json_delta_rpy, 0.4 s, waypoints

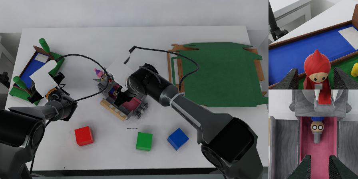R 343 42 91, 23 30 -93, 79 -61 0, 22. L 406 362 58, 63 65 -43, 72 -70 0, 40. Camera 4 -3 850, 42 1 -91, 0 -100 -1

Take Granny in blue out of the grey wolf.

{"right": {"position": {"x": 5.9, "y": 8.5, "z": -27.9}, "rotation": {"roll": 0.0, "pitch": 0.1, "yaw": 0.1}, "grip": 0.23}}
